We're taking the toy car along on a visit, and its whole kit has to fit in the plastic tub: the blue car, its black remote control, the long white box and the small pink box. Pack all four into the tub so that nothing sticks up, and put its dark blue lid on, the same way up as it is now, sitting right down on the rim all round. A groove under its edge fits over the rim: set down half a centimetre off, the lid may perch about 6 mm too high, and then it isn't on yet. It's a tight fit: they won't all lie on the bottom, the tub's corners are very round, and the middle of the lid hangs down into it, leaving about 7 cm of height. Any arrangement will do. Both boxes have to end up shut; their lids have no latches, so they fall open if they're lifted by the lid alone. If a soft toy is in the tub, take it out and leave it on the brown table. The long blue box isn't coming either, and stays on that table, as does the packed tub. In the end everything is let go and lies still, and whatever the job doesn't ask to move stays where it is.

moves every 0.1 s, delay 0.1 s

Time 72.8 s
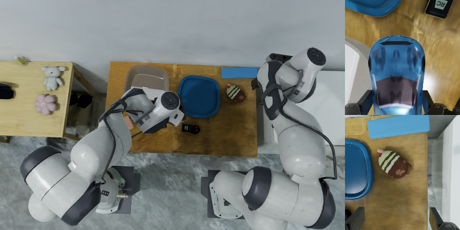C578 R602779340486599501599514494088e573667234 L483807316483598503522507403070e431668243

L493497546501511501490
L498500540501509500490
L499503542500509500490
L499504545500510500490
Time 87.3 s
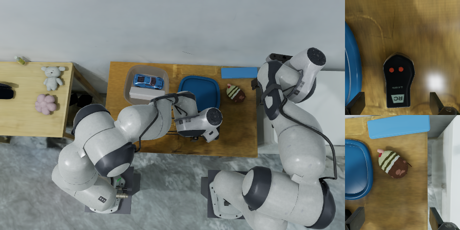C578 R602779340486599501599514494088e573667234 L526827304483598502488500401088e452683272

L498498501
L497498501
L497498501
L497498501
L497498501
L498498501
L498498501
L498497500
L498498500
L498498500
L498499499
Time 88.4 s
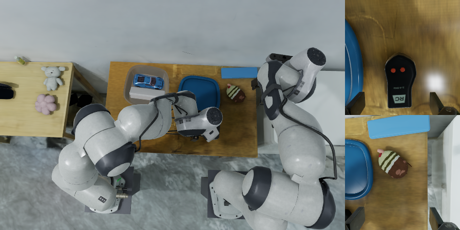C578 R602779340486599501599514494088e573667234 L526827304483598502489500401088e452683273

L498500499
L498500499
hold
hold
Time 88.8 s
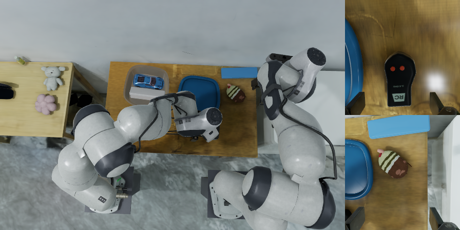C578 R602779340486599501599514494088e573667234 L525827304482598502489500401088e452683272

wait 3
L498508500499501500500
L496515500
L496515500
L498519500
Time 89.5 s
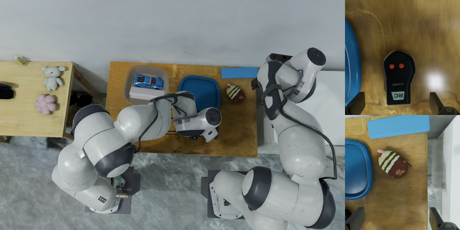C578 R602779340486599501599514494088e573667234 L524828304482598502489500401088e452683272

L500521501
L502522501
L502522502500503499475
L503521503500503500475
